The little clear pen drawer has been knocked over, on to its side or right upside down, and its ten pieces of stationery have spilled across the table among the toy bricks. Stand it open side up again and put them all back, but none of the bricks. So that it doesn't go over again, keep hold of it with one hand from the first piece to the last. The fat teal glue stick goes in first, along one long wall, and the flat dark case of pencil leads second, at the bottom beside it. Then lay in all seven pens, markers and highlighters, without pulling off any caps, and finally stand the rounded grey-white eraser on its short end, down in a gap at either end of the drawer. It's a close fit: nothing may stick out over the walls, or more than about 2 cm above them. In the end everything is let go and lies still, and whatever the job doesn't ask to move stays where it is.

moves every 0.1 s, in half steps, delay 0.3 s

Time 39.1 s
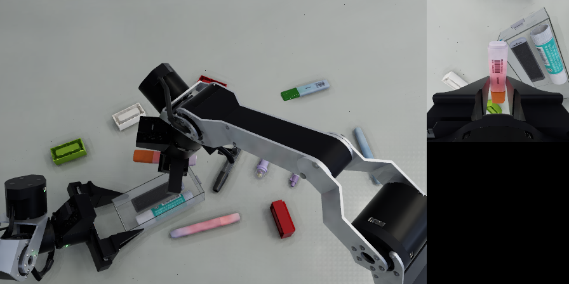C560 R474664333464592518501519402022 L461677313575553540453500588072

R496536476508472501490
R499554490502490500490
R496558502
R498560504
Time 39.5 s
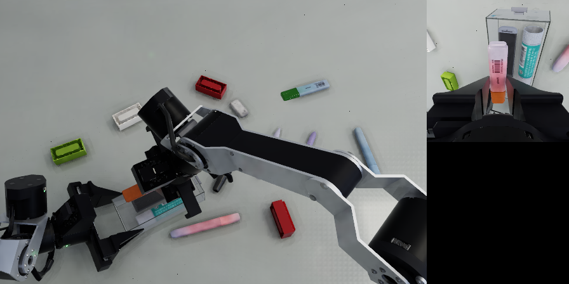C560 R470665322455589511544532416022 L461677313575553540453500588072

R496542506
R495524508
R496510506
R498504504
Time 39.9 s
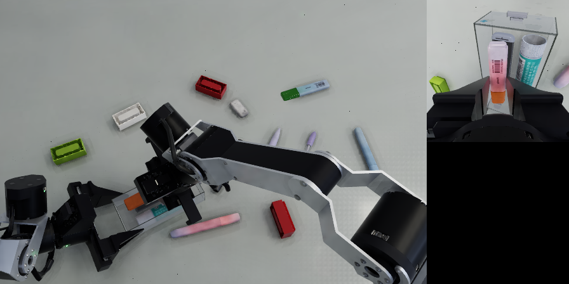C560 R469674322455589510546533418022 L461677313575553540453500588072

R498502504
hold
R500502502502498502514
R500502502502498502505
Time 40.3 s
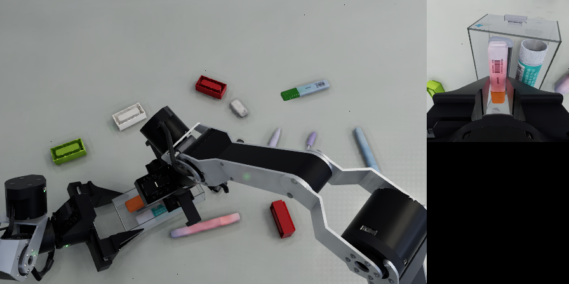C560 R469677322456589510547532418022 L461677313575553540453500588072

R498484504
R496466506504500502500
R500438502
R502410498
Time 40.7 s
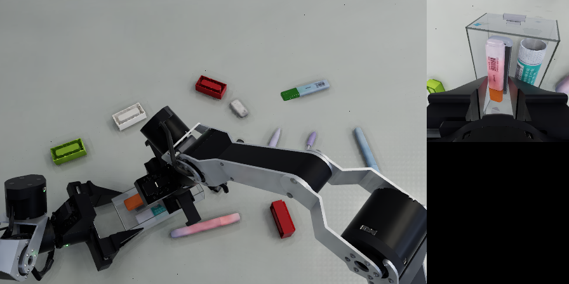C560 R469677323455589510547533418028 L461677313574553541452500588072

R522420505496518502500
R541444511488536499500
R575480521476564492508
R596500526469582490508
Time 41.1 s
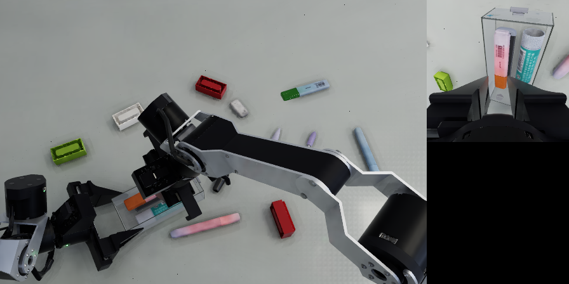C560 R470666323455589510545532417027 L461677313574553541452499588072

R608510527466590492505
R608510527468592492500
R608508527470594492500
R606508527470594492500
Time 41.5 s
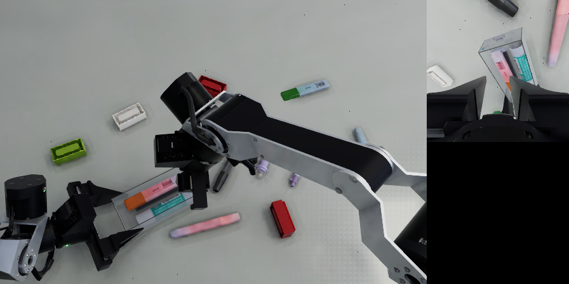C560 R484662327463592513501515401034 L461677313574553541453499588072

R606508527474594492500
R606508527476596492500
R606508527476596492500
R606508527479596491500
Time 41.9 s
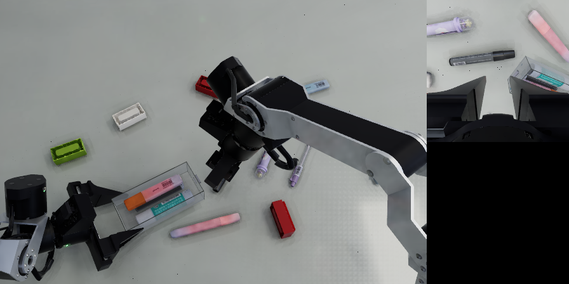C560 R505664333477596513438496422034 L461677313574553541453499588072

R606510529481596491500
R604512527481596491500
R595526520483584489500
R581536517485572489500
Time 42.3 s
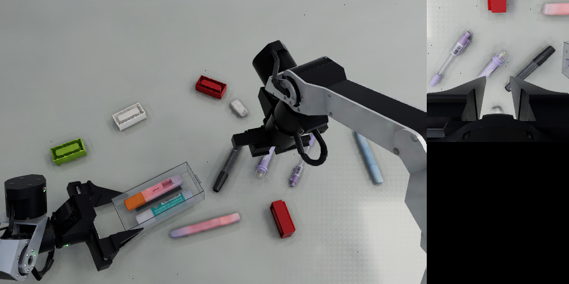C560 R526666338489599509402491482034 L461677313575553541453499588072

R550540507488546493500
R524540502494522496500
R508524499498508498500
R502512496
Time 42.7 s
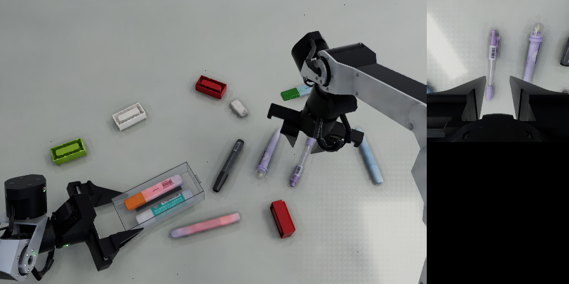C560 R543670342498600501407498538034 L461677313575553541453499588072

R502504496
R500502498
R500502498
R500504496
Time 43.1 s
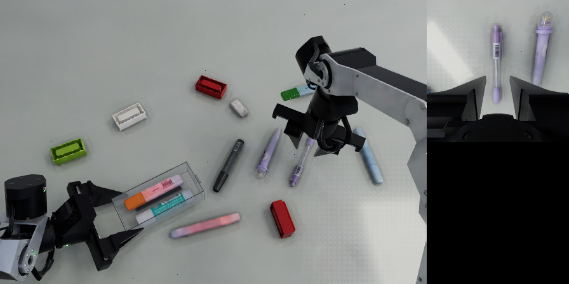C560 R545673342499600501410499544034 L461677313575553541453499588072

R502504496
R502502498
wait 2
R500516498
R500530496498500500500
R500542496496500500495
R498544498498500500495
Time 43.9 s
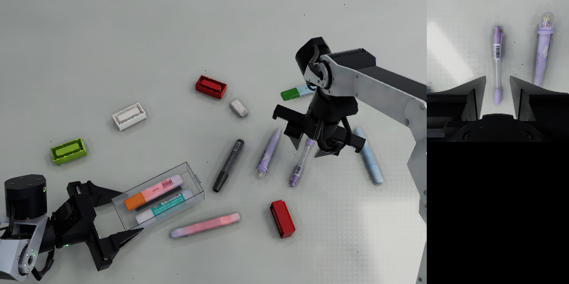C560 R545674342499600501410499544034 L461677313575553541453499588072

R498528500500500500486
R500512496498500500486
R498502500500500500486
R498502500500500500488
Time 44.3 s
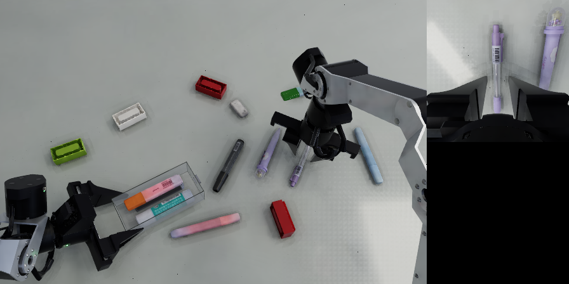C560 R545681342499600500410499544028 L461677313575553541453499588072

R498498502500498502490
R496494502502498502493
R496460504502500500495
R496426504502500502495
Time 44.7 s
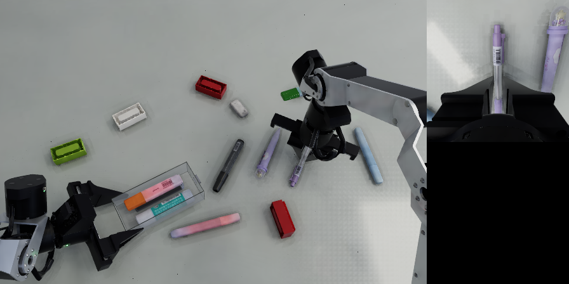C560 R545681342500600500410500544010 L461677313575553541453499588072

R474408500504480502491
R454406495506462502491
R423440479502432502491
R406470470502412502491
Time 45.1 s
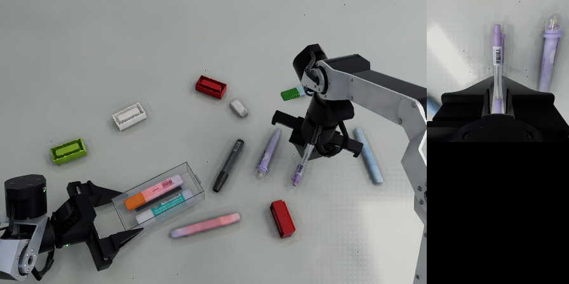C560 R545675341500600498409501542010 L461677313575553541453499588072

R394490465500404500491
R392496463500400500491
R392498467500400500491
R392500467500400500491
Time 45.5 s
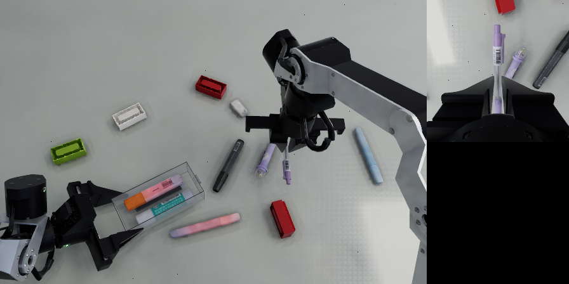C560 R530665337500600500400500494010 L461677313575553541453499588072

R392500467500400500491
R392500465500400500491
R392500467502400500491
R392500467502400500491
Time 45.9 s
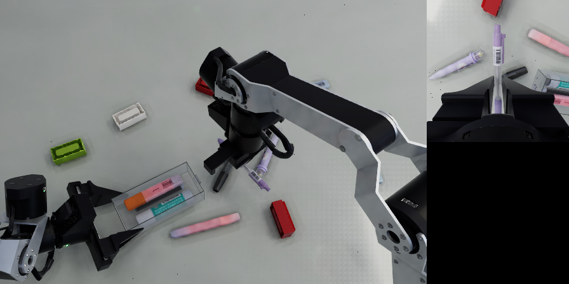C560 R509665331500600499430499429010 L461677313575553541453499588072

R394500467500400500491
R394500467500402500491
R416504474500420500491
R435506478500438500491
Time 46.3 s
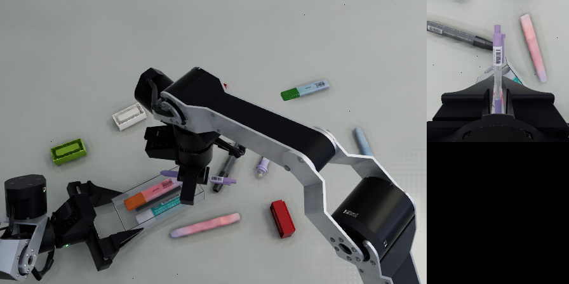C560 R488665324500600500496500400010 L461677313575553541453499588072

R469516488498466498491
R488522497500488498491
R500532500
R500536500
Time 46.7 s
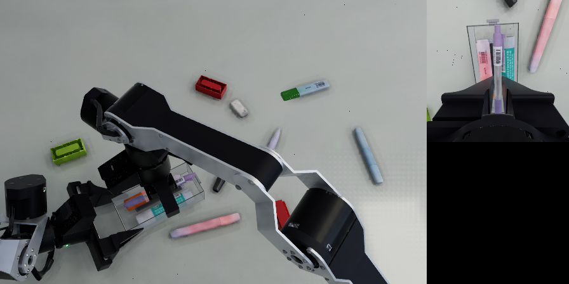C560 R472666319500600499546499411010 L461677313575553541453499588072

R502538498
R502536498
R500524500
R498514500
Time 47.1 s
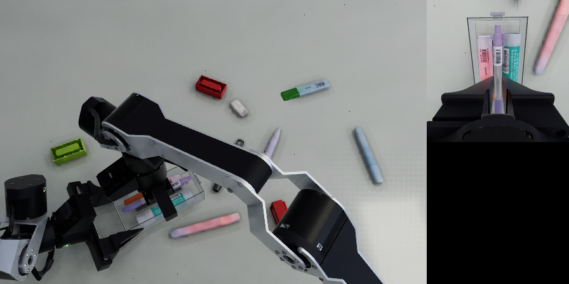C560 R471672319500600500548500412010 L461677313575553541453499588072

R498506502
hold
hold
hold
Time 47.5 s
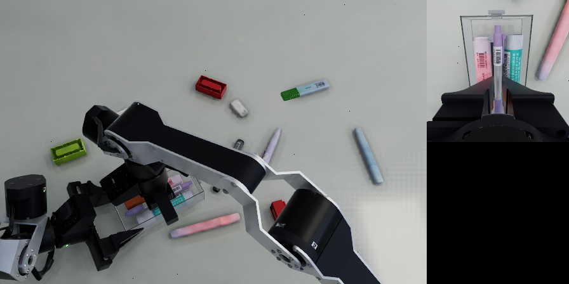C560 R471676319501600499548499412010 L461677313575553541453499588072

R498498500500498502514
R498498500500498502506
R498482502
R496468502502500504500
R500442502
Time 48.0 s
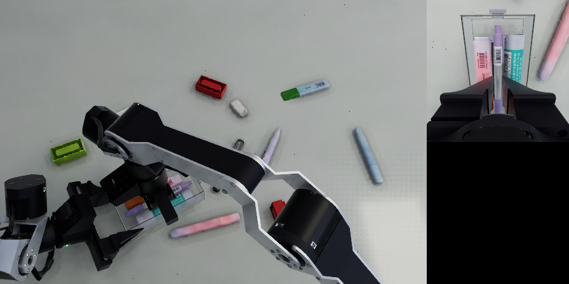C560 R471677319501600500549499413013 L461677313575553540453499588072

R504418504
R528426526502502504500
R551450545502506504500
R587478572500510504525
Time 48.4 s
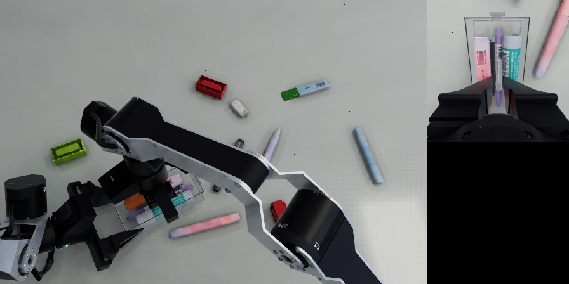C560 R472671319501600499549499413014 L461677313575553540453500588072

R607498583502510504525
R614504592504512506515
R612502592505512508500
R608500591505510508500
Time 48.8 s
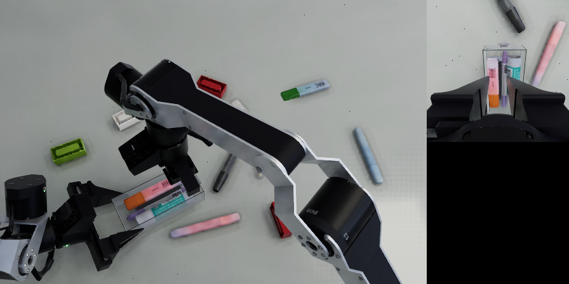C560 R482663329498600501548502412031 L461677313575553540453500588072

R610500591508510507500
R610502593508510507500
R608504593508510507500
R608506597510510505500
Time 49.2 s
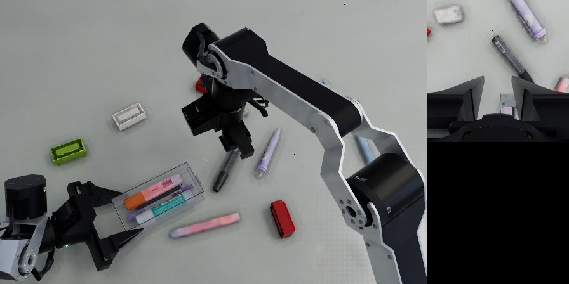C560 R504664347495600505542507410039 L461677313575553540453500588072

R608508599510510503500
R608508597510510503500
R608508595510510503500
R595520580506508500500
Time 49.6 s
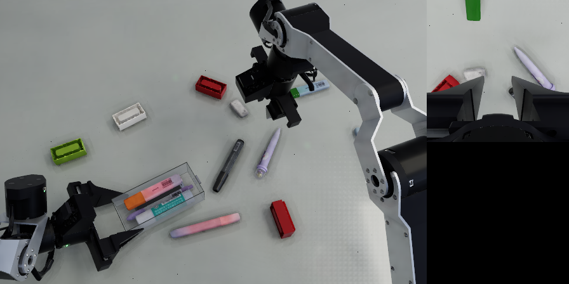C560 R526665366492599512537514408039 L461677313575553540453500588072

R580534567504506500500
R547540541
R521540519
R504524506
